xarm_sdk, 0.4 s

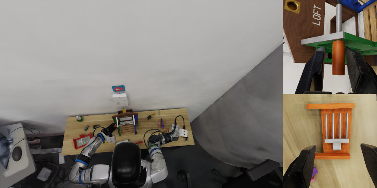R 239 -299 66, -2 -15 -99, -98 19 -1, 56. L 274 118 182, 72 -59 -38, -50 -6 -86, 24. Camera 30 -40 1205, 43 -2 -90, -1 -100 2
right.set_servo_cartesian([238.8, -298.8, 65.6, -179.2, -8.4, -101.3])
right.set_gripper_position(586)
left.set_servo_cartesian([274.0, 118.1, 182.3, -113.6, -19.9, -120.9])
left.set_gripper_position(249)

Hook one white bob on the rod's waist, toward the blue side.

right.set_servo_cartesian([238.8, -298.8, 65.6, -179.2, -8.3, -101.3])
right.set_gripper_position(580)
left.set_servo_cartesian([263.1, 125.5, 188.0, -113.7, -19.9, -121.2])
left.set_gripper_position(259)
